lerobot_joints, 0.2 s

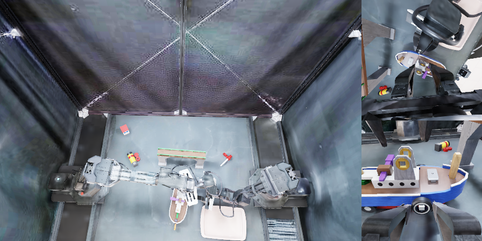R joints 18 14 61 35 -56 -9, -28 -72 47, 19 91 -37, 98 -20 0, 31. L joints -5 27 -21 3 75 -24, -39 -44 144, 5 -17 -98, -96 -29 0, 39. Camera -222 6 1251, 44 0 -90, 2 -100 1
{"right_j1.pos": 18.2, "right_j2.pos": 13.6, "right_j3.pos": 60.8, "right_j4.pos": 35.5, "right_j5.pos": -56.3, "right_j6.pos": -8.9, "right_grip.pos": 48, "left_j1.pos": -5.4, "left_j2.pos": 26.6, "left_j3.pos": -20.9, "left_j4.pos": 3.2, "left_j5.pos": 74.5, "left_j6.pos": -23.6, "left_grip.pos": 60}

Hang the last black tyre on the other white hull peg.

{"right_j1.pos": 18.3, "right_j2.pos": 13.5, "right_j3.pos": 60.5, "right_j4.pos": 36.0, "right_j5.pos": -55.8, "right_j6.pos": -9.6, "right_grip.pos": 71, "left_j1.pos": -5.4, "left_j2.pos": 26.6, "left_j3.pos": -20.9, "left_j4.pos": 3.2, "left_j5.pos": 74.5, "left_j6.pos": -23.6, "left_grip.pos": 59}
